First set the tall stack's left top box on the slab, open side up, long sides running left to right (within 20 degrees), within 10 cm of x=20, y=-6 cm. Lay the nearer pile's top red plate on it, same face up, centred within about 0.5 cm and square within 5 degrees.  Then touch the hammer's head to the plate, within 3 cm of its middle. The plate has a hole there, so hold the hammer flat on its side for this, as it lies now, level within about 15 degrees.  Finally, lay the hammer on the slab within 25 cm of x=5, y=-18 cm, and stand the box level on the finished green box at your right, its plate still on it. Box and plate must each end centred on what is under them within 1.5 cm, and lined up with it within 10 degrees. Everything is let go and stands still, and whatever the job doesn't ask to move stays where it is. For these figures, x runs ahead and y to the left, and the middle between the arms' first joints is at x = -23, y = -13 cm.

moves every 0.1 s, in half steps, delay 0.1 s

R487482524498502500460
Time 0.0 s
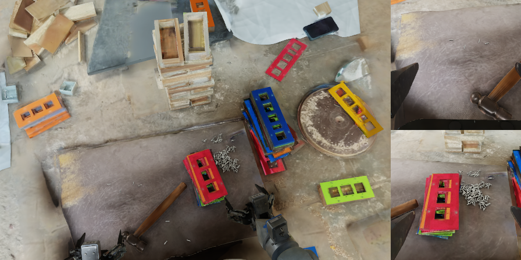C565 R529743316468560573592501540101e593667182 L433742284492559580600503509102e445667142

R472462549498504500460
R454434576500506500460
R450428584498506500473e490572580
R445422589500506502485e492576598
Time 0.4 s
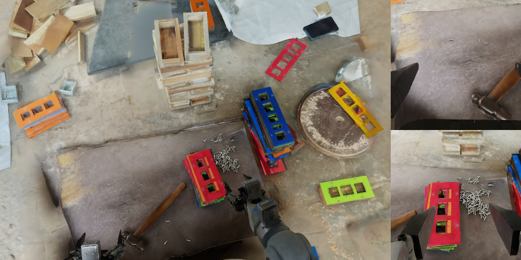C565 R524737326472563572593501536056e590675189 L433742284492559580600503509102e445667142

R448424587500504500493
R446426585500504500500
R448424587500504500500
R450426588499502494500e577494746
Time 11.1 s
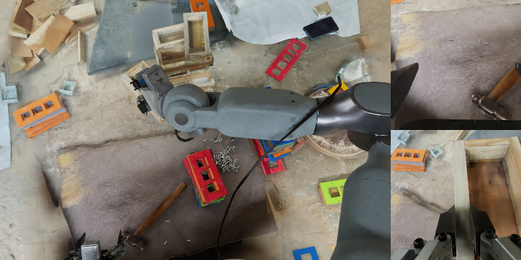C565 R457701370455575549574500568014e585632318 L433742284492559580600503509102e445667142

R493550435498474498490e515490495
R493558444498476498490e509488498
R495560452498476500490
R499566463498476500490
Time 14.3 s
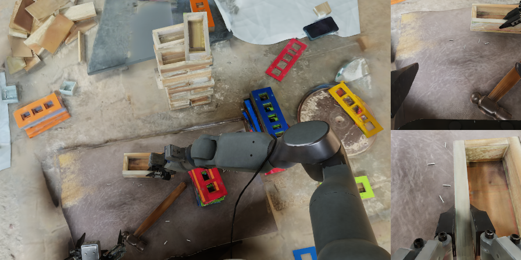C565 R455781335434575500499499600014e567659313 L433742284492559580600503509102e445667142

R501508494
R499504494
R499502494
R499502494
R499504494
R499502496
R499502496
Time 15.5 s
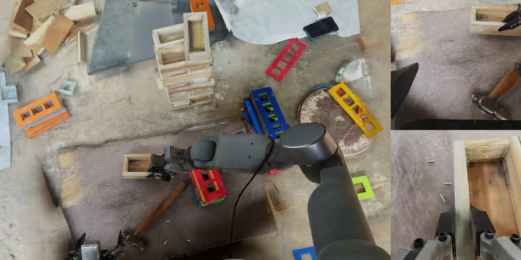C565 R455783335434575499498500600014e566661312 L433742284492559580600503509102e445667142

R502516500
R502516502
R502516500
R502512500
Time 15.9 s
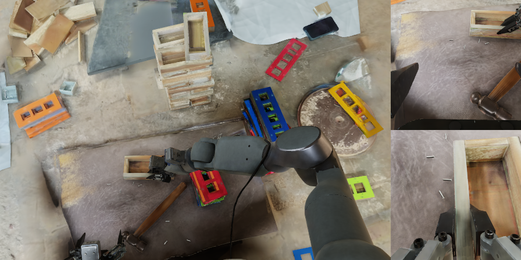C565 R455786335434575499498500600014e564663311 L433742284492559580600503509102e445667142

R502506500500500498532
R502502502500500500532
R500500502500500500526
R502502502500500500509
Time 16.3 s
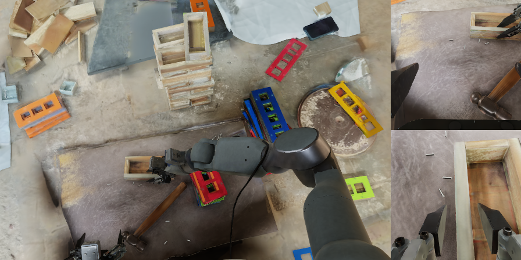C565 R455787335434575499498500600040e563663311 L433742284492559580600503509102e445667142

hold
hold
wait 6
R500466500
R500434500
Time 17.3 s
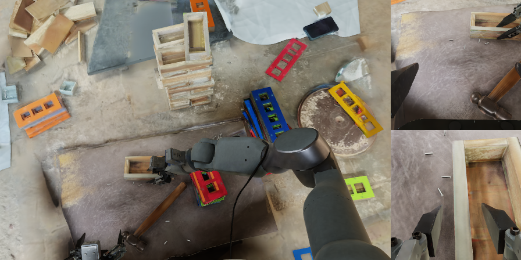C565 R455787334434576499498500600044e564662311 L433742284492559580600503509102e445667142

R512414502498506498540
R523412498497510495540
R532442492493520493533
R536468493490530490515e558492485
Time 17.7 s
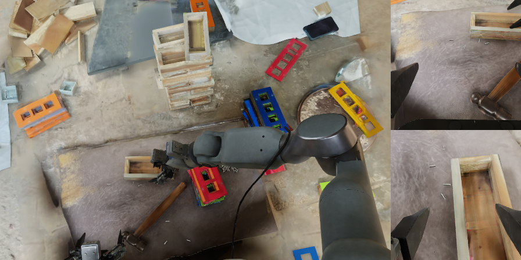C565 R459773336437578502506502600079e574654314 L433742284492559580600503509102e445667142

R545488489488534487505e553506478
R551494492488536487500
R553496490489534485500
R555496493489532485500
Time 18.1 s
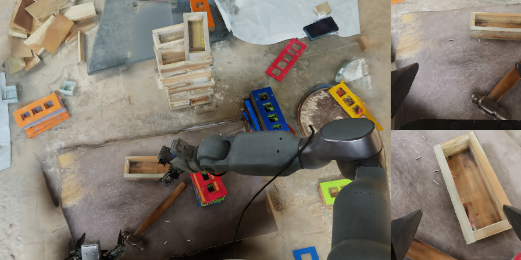C565 R469770336447584511531507595088e584653310 L433742284492559580600503509102e445667142

R554496495491532486500
R556498495491534486500
R555498493489534485500
R556498495489534485500
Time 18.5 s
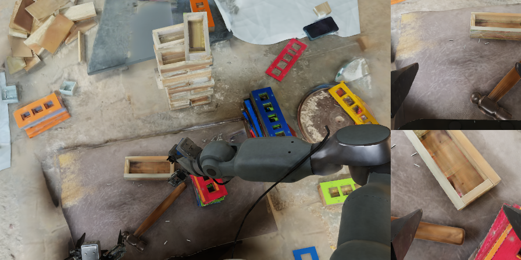C565 R480771336460590516555510583088e590654307 L433742284492559580600503509102e445667142

R556498497491534486500
R558498495491534486500e510488500
R556498495489534485500e505484507
R555496501491532486500
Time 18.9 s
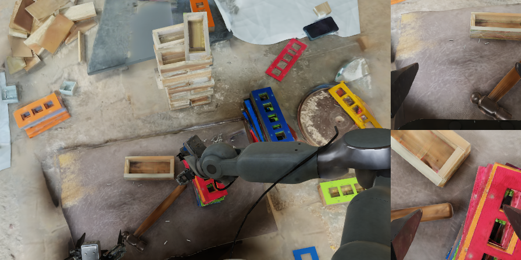C565 R492771336475595516575509565088e593654305 L433742284492559580600503509102e445667142

R534498503496520491500
R529498500497516493500
R533500497493518493500e500486508
R533500498493518493500e498484510
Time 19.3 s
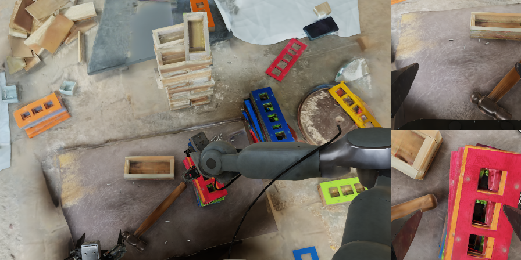C565 R499771336484597515586506551088e594653306 L433742284492559580600503509102e445667142

R527498506498514491500
R522498502497512493500
R518498502499510496500
R516498503499508496500
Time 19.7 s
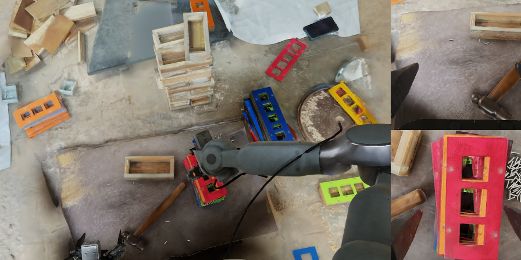C565 R504771336490599514590503542088e594651307 L433742284492559580600503509102e445667142

R518500500497508495500e496488507
R518500500497510495500e496488507
R517500506499508496500
R508500502
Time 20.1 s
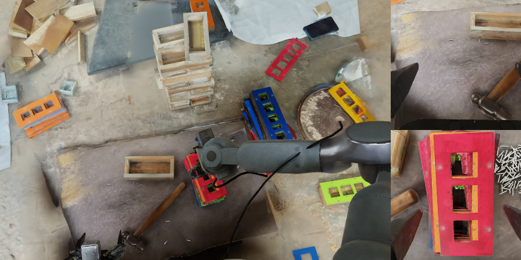C565 R507771336493599513593502537088e593650307 L433742284492559580600503509102e445667142

hold
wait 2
R502518502
R503534505
R504532501
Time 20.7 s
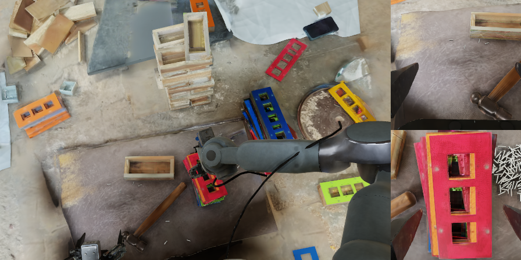C565 R507773337494599513593501536088e593651307 L433742284492559580600503509102e445667142

R504526499
R500524500
R503524496
R505520497
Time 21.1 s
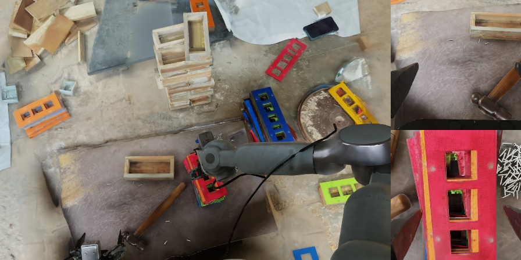C565 R508778337494599513593501536088e591653307 L433742284492559580600503509102e445667142

R502516498
R500516498
R500518498
R500518498
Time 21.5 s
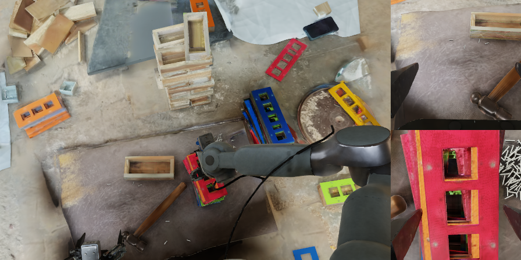C565 R508781337494599513593501535088e590654307 L433742284492559580600503509102e445667142

R500510498
R502504498
hold
hold
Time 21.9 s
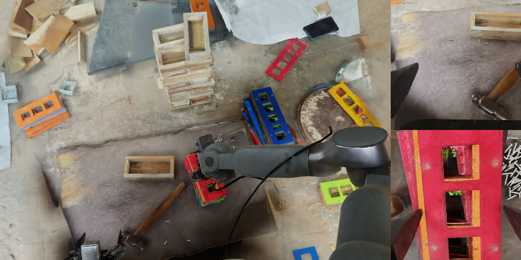C565 R508783337494599513593501535088e589655307 L433742284492559580600503509102e445667142

R500502498500502500460
R500502498500502500460
R504502501500500500460
R504502499500500500460
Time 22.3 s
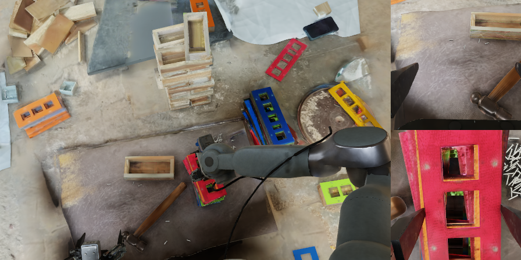C565 R507782337494599513594502535081e589655307 L433742284492559580600503509102e445667142

R504502499500500498460
R502486498
R502470498
R490454500
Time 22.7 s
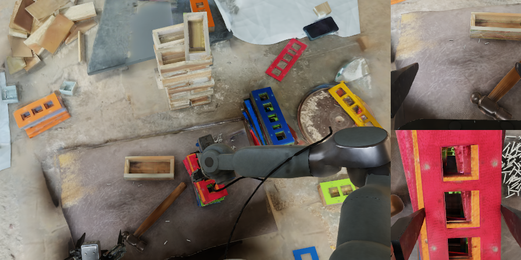C565 R509782337495599513594500535081e590655307 L433742284492559580600503509102e445667142

R478446500
R472448496
R472454496
R480472500
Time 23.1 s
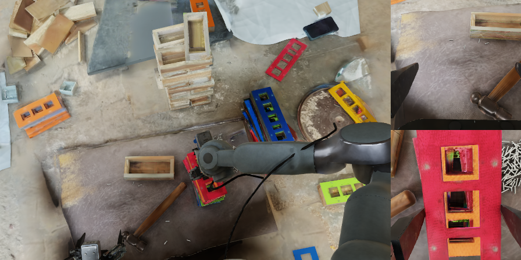C565 R506773336496599513594500535081e591652308 L433742284492559580600503509102e445667142

R487486502
R494494501
R494496501
R496496501
R496496501
R496496501
R496496501
hold
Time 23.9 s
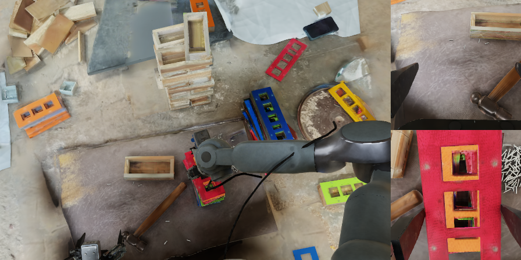C565 R505771336495599513594500535081e591651308 L433742284492559580600503509102e445667142

hold
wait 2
R485502503500488502490
R468504508500476502490
R459506512500468500490
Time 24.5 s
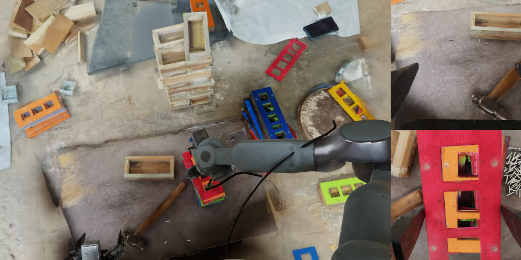C565 R502770336493599512591502541081e590651309 L433742284492559580600503509102e445667142

R454508513500464498490
R454508513500464498490e446476534
R452508515500464498490e442468537
R455508520502462498490
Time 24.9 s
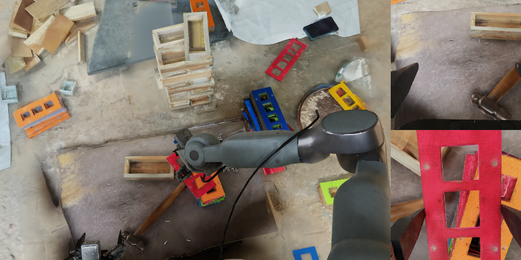C565 R492772336490599509577502563081e581648314 L433742284492559580600503509102e445667142

R456508518502462498490
R458510514500464498490e437468528
R454508515500464500490e429460531
R459506522502462498490
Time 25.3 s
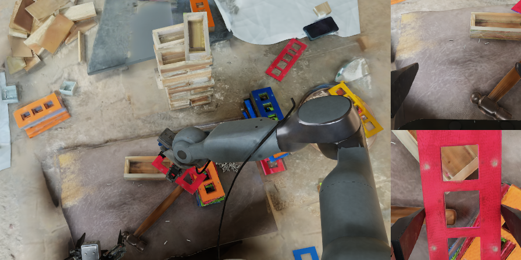C565 R482773337487599506557503582081e569643320 L433742284492559580600503509102e445667142

R461508521503462496490
R460510516502464498490
R458510516502464500490e418464512
R466510518502464498490e416462510
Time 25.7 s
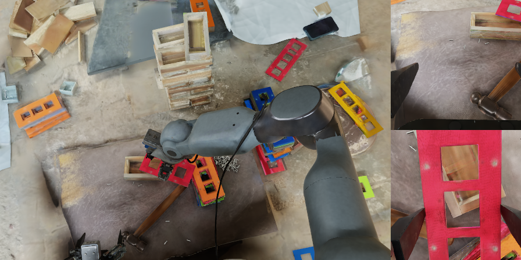C565 R473774338486599502532502595081e556639323 L433742284492559580600503509102e445667142

R471508525505464497490
R467512522502476498490
R465516520500486498490
R467516514500490500490
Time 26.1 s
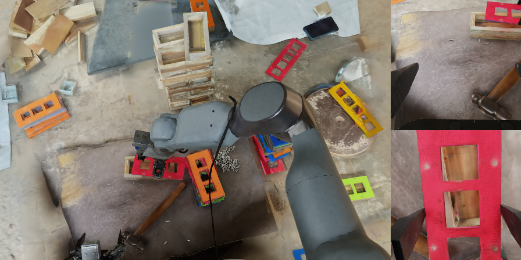C565 R467776341486599500510502599081e542635323 L433742284492559580600503509102e445667142

R479512512502492500490
R486512509502494498490
R484512507500494500490
R485512503500494500490
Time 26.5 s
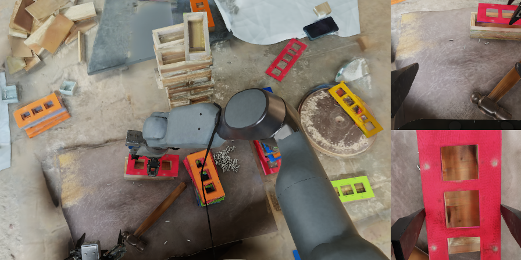C565 R462778342486599499505501600081e535637322 L433742284492559580600503509102e445667142

R490510508502494500490
R489510504500494500490
R489510504500494500490
R489510506
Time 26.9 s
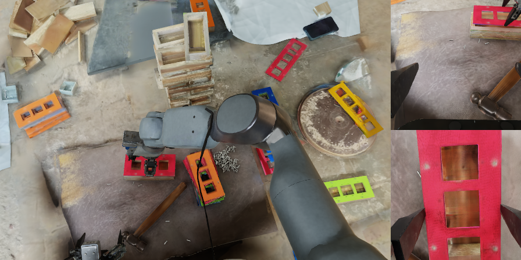C565 R459780343486599498500502600081e531639320 L433742284492559580600503509102e445667142

R495506503
hold
hold
hold
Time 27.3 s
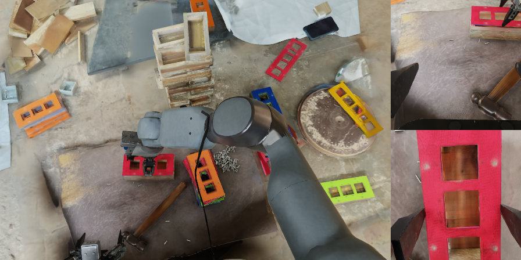C565 R458780343486599499499501600081e530640320 L433742284492559580600503509102e445667142

R502508498
R503512496500498500490
R503512496
R500510498
R498510498
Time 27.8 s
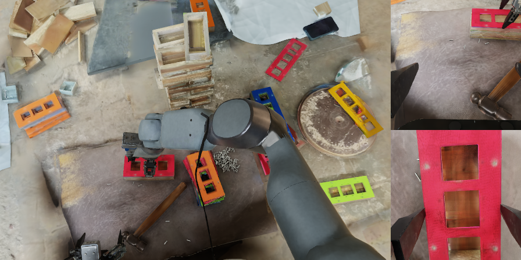C565 R459782343486599499499501600081e530641319 L433742284492559580600503509102e445667142

R498508498
hold
hold
hold
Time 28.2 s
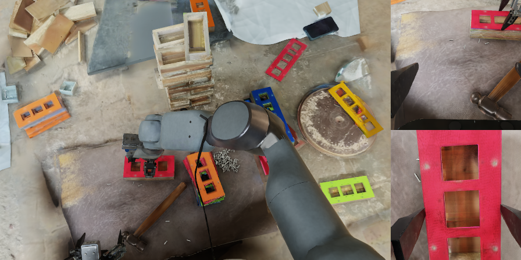C565 R459783343486599499499501600081e529642319 L433742284492559580600503509102e445667142

hold
R500500500500500500517
R500500500500500500517
R500500500500500500514
R500500500500500500505
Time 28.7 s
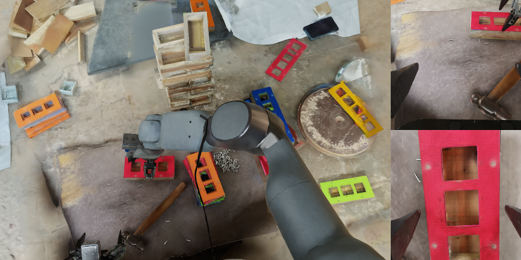C565 R459783343486599499499501600094e529642319 L433742284492559580600503509102e445667142

hold
hold
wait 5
R501474496500498500460 L475496493
R500448492500498500460 L450492486
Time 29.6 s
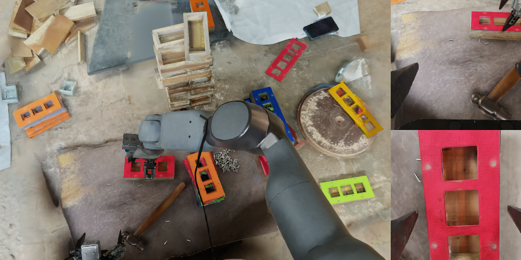C565 R459783342486599498498501600092e530641319 L432742284492559580600502508102e444666142

R496456469500486502469 L430490482
R493480444497474505488 L430488482e459478490
R497498424495470505500e523496507 L426490481e459476492
R500500429497472505500e525502505 L427492479
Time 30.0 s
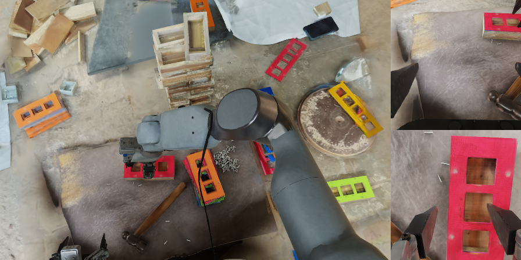C565 R458776334484599496482501598056e533634322 L418739281492559581600502508102e438662140

R496498428496474507500 L427492479
R495498425495472505500 L427492479
R498498430497472504500 L427492479
R497498434497472505500e518514500 L427492479
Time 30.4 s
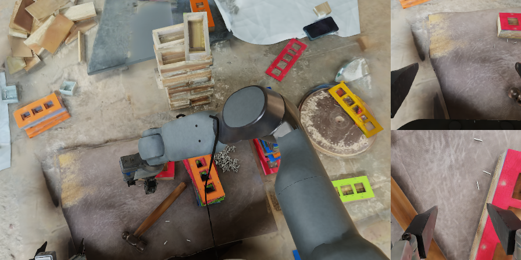C565 R458776322482598491466502594056e535634322 L406738278492559581600502508102e433659139

R494500427497470505500e523522498 L431492480
R494500427495474507500 L435492481
R491498425495474507500 L460496486
R495498432497474505500 L485500493
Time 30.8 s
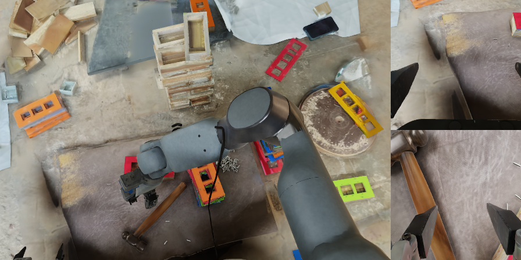C565 R457776308480597485447502585056e537637322 L394736274492559581600502508102e429656139

R498498457498482502500e515522497
R499498465498486502500e523528496
R495498462497488505500
R496498458497486504500
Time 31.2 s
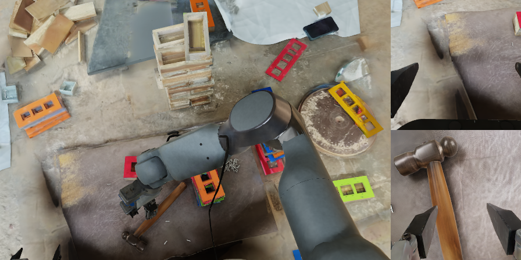C565 R457776300480596481436502577056e539639322 L393736274491559580600503509102e428656138

R498500469498488502500
R499500475500490502500e515524495
R500500482500492502500e524528495
R498498477496496501500
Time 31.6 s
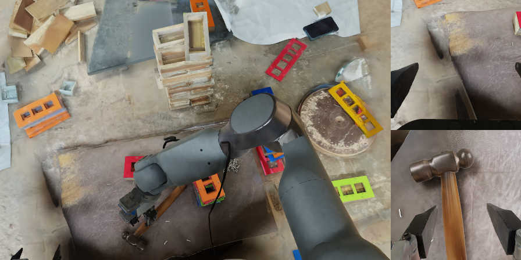C565 R457777293480596479429501570056e539641321 L393736274491559580600503509102e428656138

R497498483498496502500
R497498485500494502500
R498498481500492502500e513520495
R499500484e518524493
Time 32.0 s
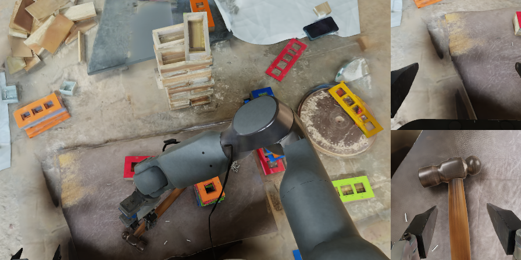C565 R457776291480595477425500566056e541644320 L393736274491559580600503509102e428656138

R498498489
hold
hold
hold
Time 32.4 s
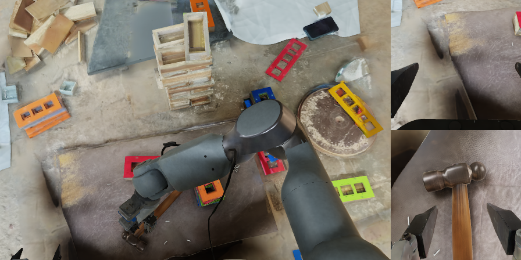C565 R457776289480595477425501566056e542646320 L393736274491559580600503509102e428656138

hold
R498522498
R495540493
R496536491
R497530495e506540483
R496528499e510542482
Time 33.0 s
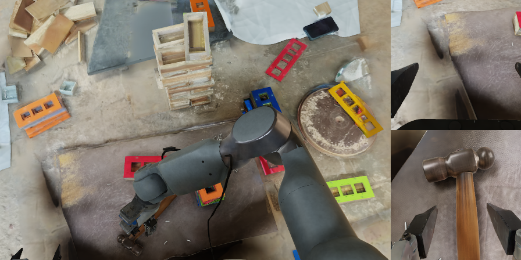C565 R456782288480595477425501566056e541650318 L393736274491559580600503509102e428656138

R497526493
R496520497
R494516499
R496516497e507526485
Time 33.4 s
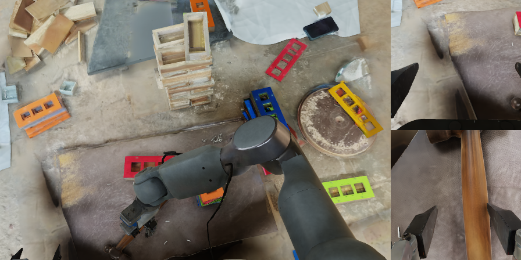C565 R456787287480595477425501567056e541656315 L393736274491559580600503509102e428656138

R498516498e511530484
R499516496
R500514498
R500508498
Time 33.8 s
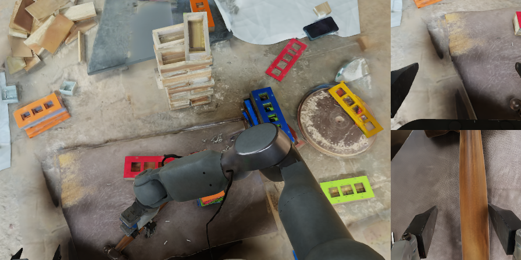C565 R455789287480595477426501567056e542660313 L393736274491559580600503509102e428656138

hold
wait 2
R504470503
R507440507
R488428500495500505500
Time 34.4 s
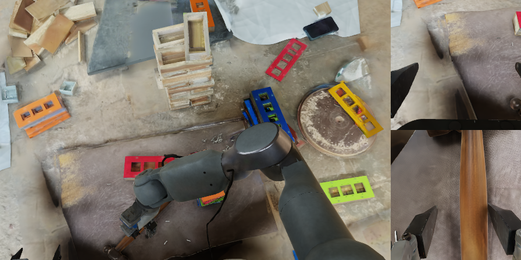C565 R457785287481595477425501567056e544659314 L393736274491559580600503509102e428656138

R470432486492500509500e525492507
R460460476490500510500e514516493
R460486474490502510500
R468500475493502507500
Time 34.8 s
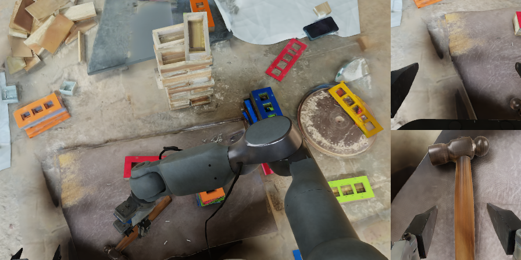C565 R451776284475593471425501566056e547657315 L393736274491559580600503509102e428656138

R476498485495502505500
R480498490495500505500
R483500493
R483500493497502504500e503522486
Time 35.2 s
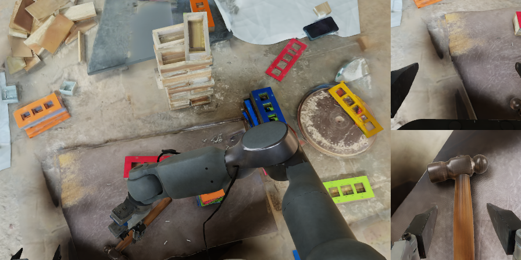C565 R446776281472591468425501566056e545660313 L393736274491559580600503509102e428656138

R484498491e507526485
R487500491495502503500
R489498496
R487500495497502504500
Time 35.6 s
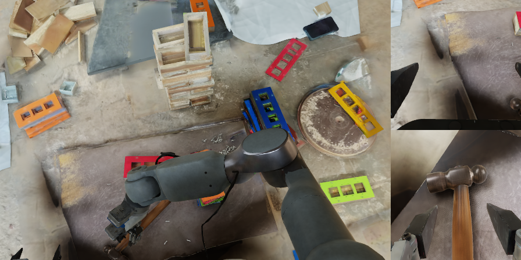C565 R443776279470589466425500567056e545664311 L393736274491559580600503509102e428656138

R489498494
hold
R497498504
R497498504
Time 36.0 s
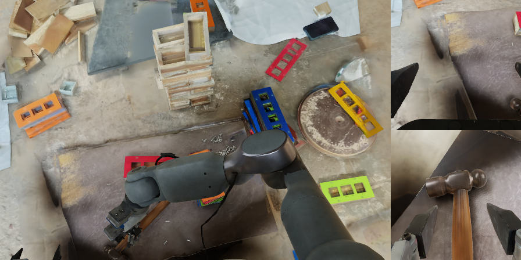C565 R442776277469588465426500567056e545665310 L393736274491559580600503509102e428656138

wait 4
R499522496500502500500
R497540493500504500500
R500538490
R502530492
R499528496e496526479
